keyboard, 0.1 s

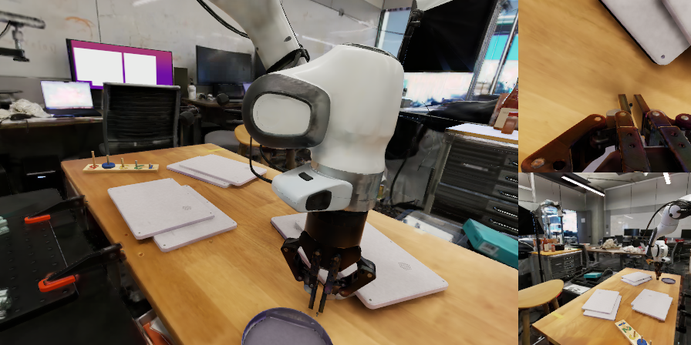R 114 311 316, -2 100 -2, 93 1 -36, 7. Camera 333, 3 34 94, 100 -8 0

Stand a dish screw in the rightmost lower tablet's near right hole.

> f1
